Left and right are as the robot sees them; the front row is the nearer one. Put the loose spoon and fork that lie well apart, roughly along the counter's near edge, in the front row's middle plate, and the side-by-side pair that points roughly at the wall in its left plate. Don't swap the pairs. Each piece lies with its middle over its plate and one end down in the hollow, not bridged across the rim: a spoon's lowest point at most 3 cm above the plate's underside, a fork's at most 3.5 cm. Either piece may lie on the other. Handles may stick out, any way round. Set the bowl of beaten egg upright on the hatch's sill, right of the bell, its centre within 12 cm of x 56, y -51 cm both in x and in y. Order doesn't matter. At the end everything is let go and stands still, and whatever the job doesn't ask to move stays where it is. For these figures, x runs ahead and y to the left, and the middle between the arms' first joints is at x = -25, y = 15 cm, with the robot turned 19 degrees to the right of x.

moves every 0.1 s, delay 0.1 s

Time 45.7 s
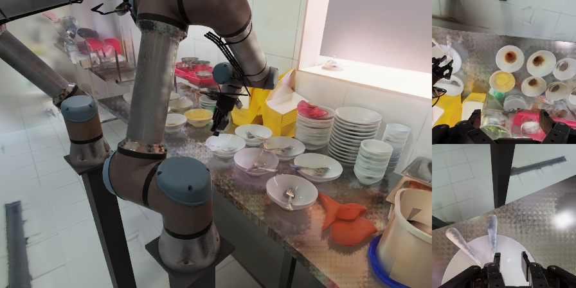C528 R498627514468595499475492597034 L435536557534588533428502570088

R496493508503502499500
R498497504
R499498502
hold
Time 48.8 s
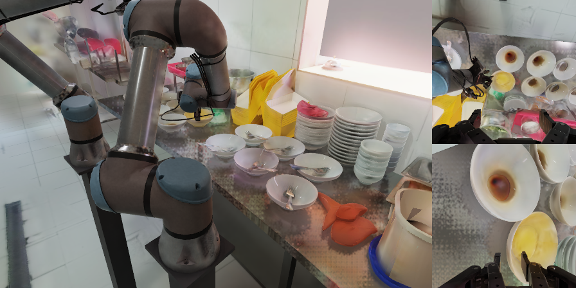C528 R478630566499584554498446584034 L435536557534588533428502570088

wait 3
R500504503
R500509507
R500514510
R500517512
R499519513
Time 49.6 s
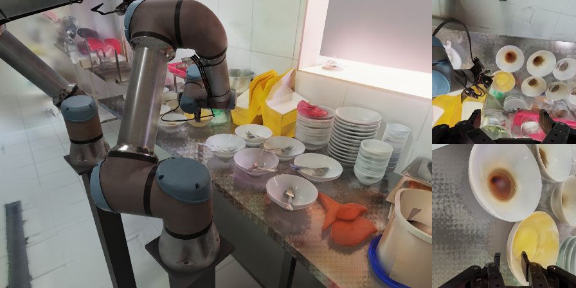C528 R478632567499584554498446584034 L435536557534588533428502570088

R499520514
R499520514
R499517512
R499513509
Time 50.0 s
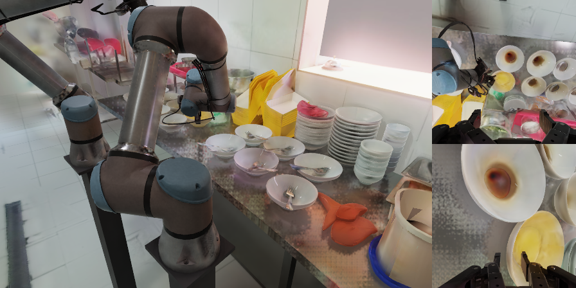C528 R478637570499584554498446584034 L435536557534588533428502570088

R500510507
R500506505
R500504503
R500502502500500500466
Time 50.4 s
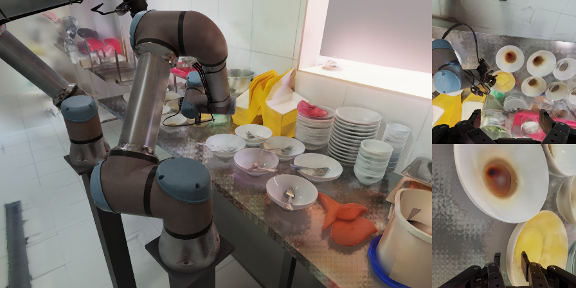C528 R477640572499584554498446584034 L435536557534588533428502570088

R501501501500500500466
R501501500500500500466
hold
R501500500500500500474
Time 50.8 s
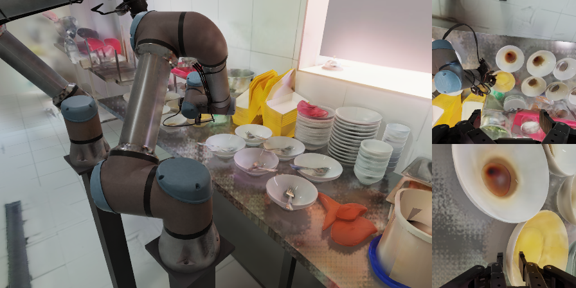C528 R477640573499584554498446584019 L435536557534588533428502570088

R501500500500500500489
R500493500
R500485500
R500466500
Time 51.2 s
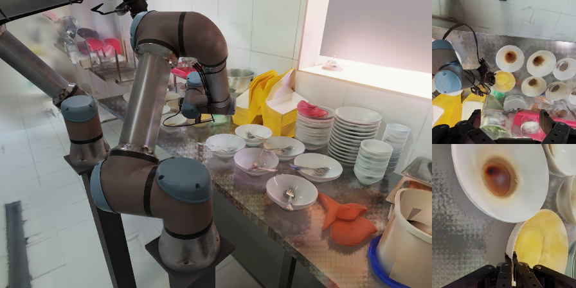C528 R478640573499584554498446584004 L435536557534588533428502570088

R500449500
R506434497501502500497
R511426493501503500497
R525426483501508500497
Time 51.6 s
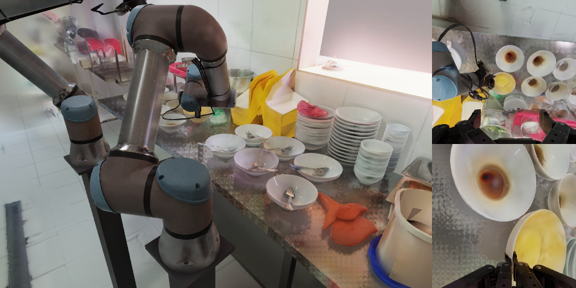C528 R478630572499585553498447585004 L435536557534588533428502570088

R537428474501511500497
R546432466500515500497
R553434461500517500497
R542450469500513500497
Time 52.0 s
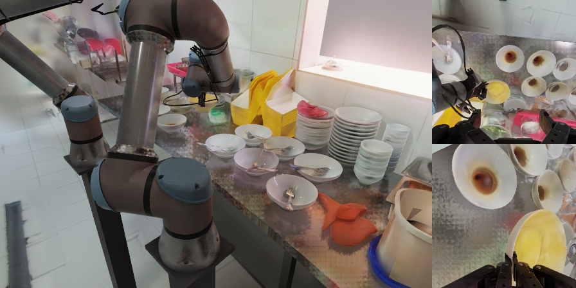C528 R486613567503585553505447584004 L435536557534588533428502570088

R543451467500514500497
R545450466501514500497
R550446463501516500497
R554441460501517500497
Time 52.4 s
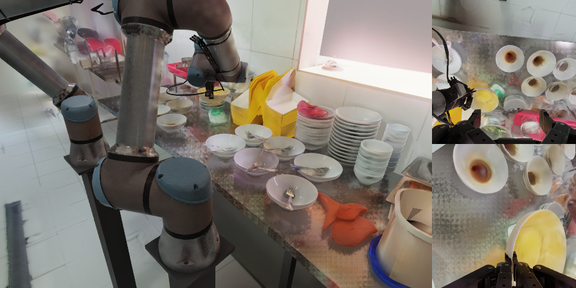C528 R497601559509585552515447583004 L435536557534588533428502570088

R557439458500518500497
R544453467500514500497
R544452466500514500497
R545451465500515499497
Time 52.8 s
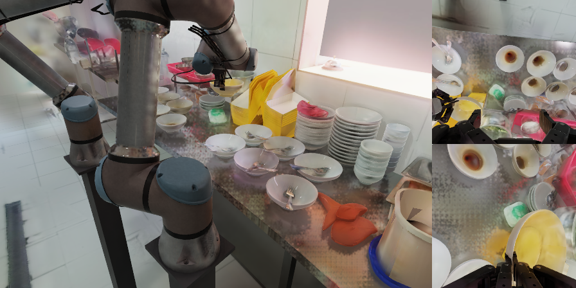C528 R509588550516585551526447580004 L435536557534588533428502570088

R550446462500516499497
R554442459501517499497
R557439457501518500497
R544452467501514500497
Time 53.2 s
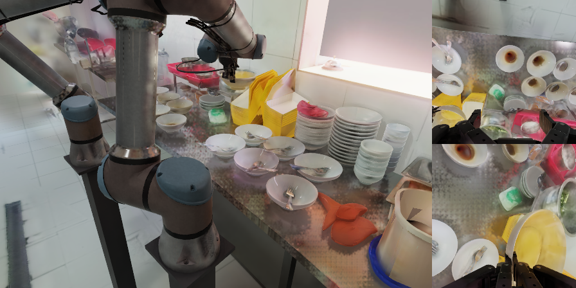C528 R521577541523585548536447577004 L435536557534588533428502570088

R544451467501514500497
R545450466500515500497
R550445462500516500497
R554440459500517500497
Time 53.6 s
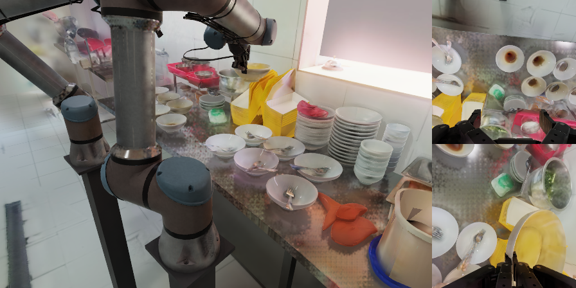C528 R532565533529585545545447571004 L435536557534588533428502570088

R542452468501514499497
R543451467501514499497
R545450466501515499497
R549446462501516500497
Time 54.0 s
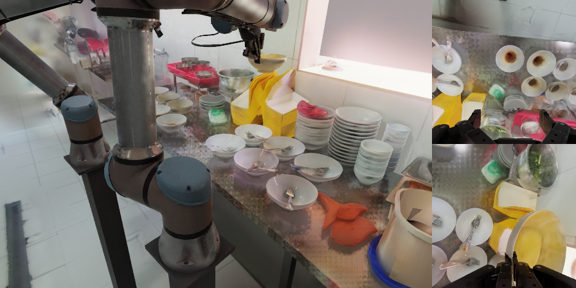C528 R544553525534585541554447565004 L435536557534588533428502570088

R553442459501517500497
R541454468500513500497
R528467477500509500497
R515480487500505500497
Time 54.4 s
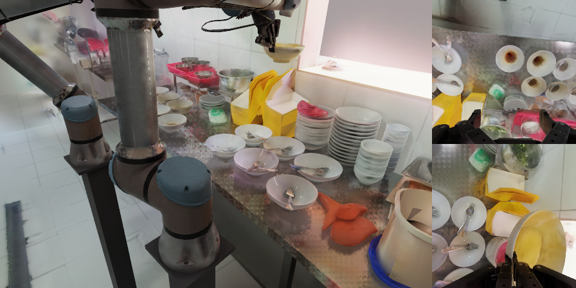C528 R556541516539585536562447558004 L435536557534588533428502570088

R507488493
R503492496
R501494498
R500496499
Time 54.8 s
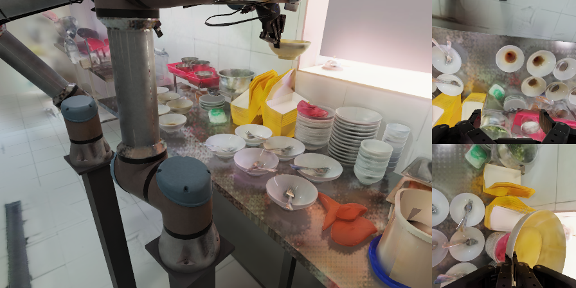C528 R558538514540585535564447556004 L435536557534588533428502570088

R500498500
hold
hold
hold
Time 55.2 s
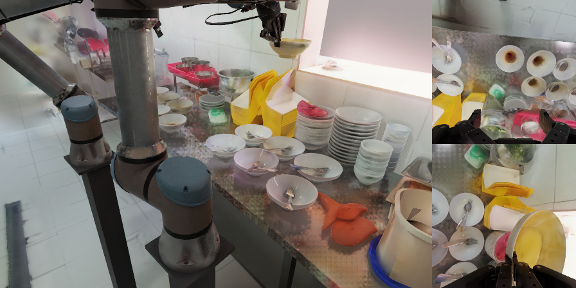C528 R559537513540585535564447555004 L435536557534588533428502570088

hold
R507501503
R526501511
R556503521
R592507531
R628514535
R609514528
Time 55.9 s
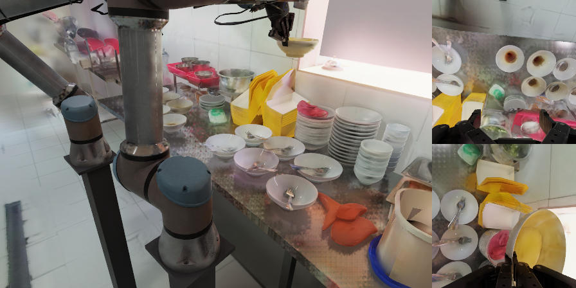C528 R570537518540584535564446555004 L435536557534588533428502570088

R630522524
R597519516
R620527511
R639536504
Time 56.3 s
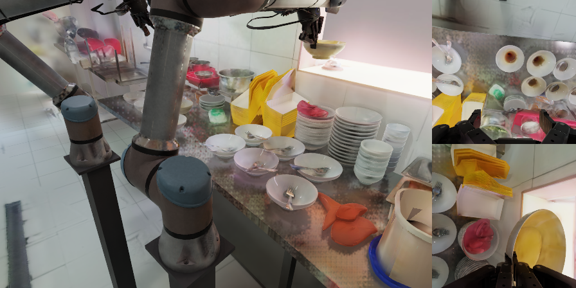C528 R599541524541584535564446555004 L435536557534588533428502570088

R616532501
R627539493
R624543486
R597535487
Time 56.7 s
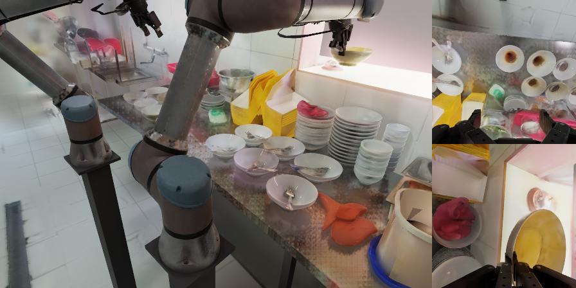C528 R628548525541584535564446555004 L435536557534588533428502570088

R589535483
R567529485
R547522489
R529515492
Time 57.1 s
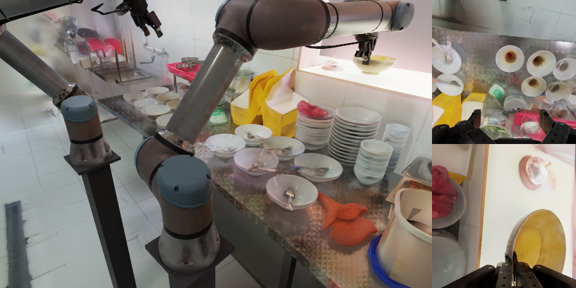C528 R651556522541584535564446555004 L435536557534588533428502570088

R516510496
R508506498
R504505499
R502504499
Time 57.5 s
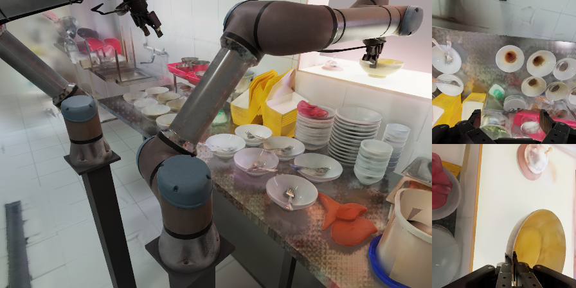C528 R656558520541584535564446555004 L435536557534588533428502570088

R501503499
R500502500
hold
hold
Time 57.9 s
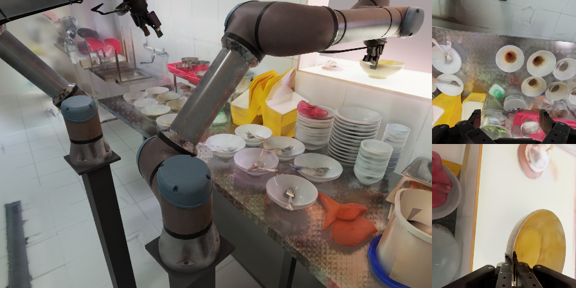C528 R656559520540585535564447555004 L435536557534588533428502570088

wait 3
R499505500
R499511500
R499513500
R499512500
R499507501500500499531
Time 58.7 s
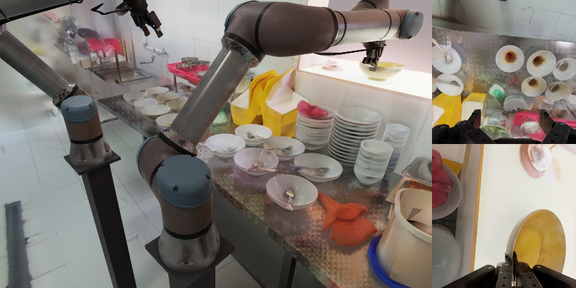C528 R656561520540585535564447556004 L435536557534588533428502570088

R498504501500500499531
R498502500500500500531
R498500499500500500531
R496493496500500500525
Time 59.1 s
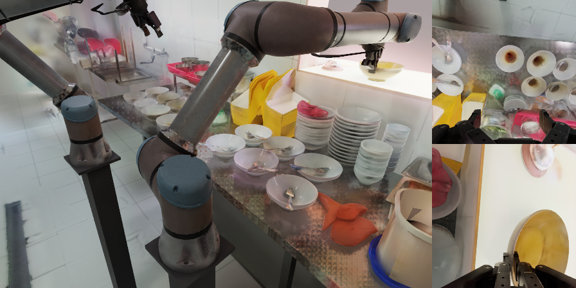C528 R656563520540584535564446556016 L435536557534588533428502570088

R493485493500500500510
R486470487
R480457481
R475448477
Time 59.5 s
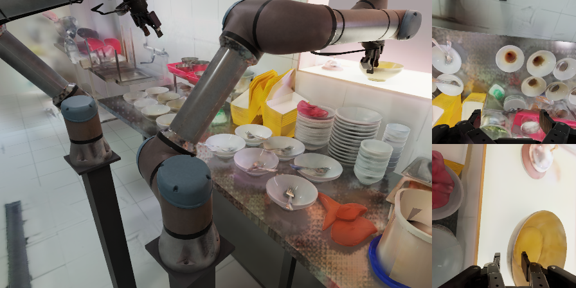C528 R655560519540584535564447556034 L435536557534588533428502570088

R472441475
R478454480
R484468486
R491481491
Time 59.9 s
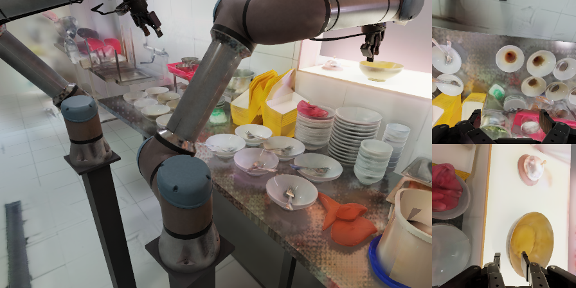C528 R649547514540584535564447556034 L435536557534588533428502570088

R495490495
R498495497
R499497498
R499499498
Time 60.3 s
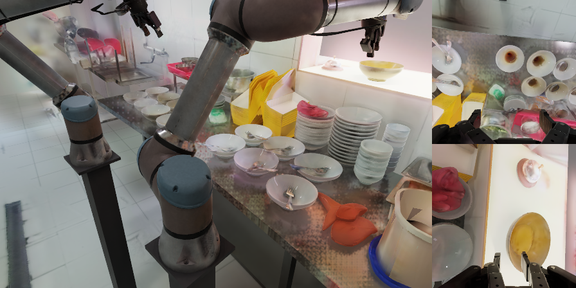C528 R647544513540585535564447556034 L435536557534588533428502570088

hold
hold
hold
hold
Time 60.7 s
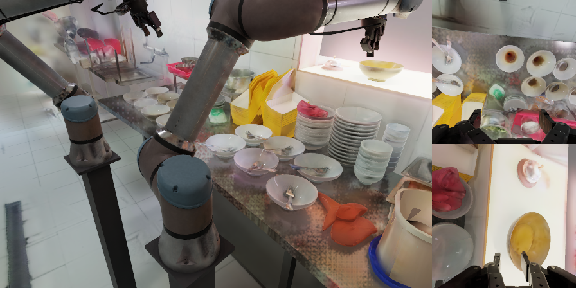C528 R647544512540585535564447556034 L435536557534588533428502570088

hold
hold
hold
hold
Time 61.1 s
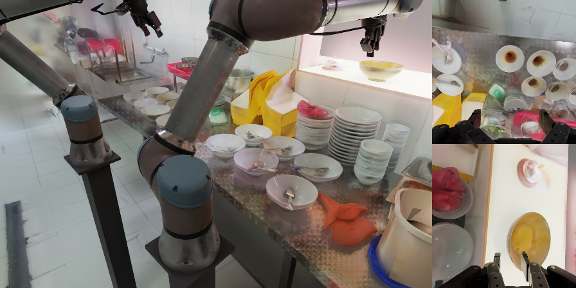C528 R647544512540585535564447556034 L435536557534588533428502570088

hold
hold
hold
hold
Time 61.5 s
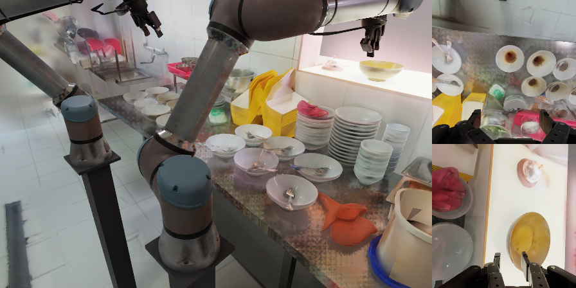C528 R647544512541584535564446556034 L435536557534588533428502570088

hold
hold
hold
hold
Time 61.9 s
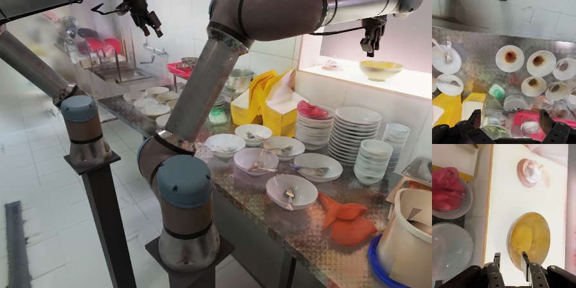C528 R647544512541584535564446556034 L435536557534588533428502570088

done
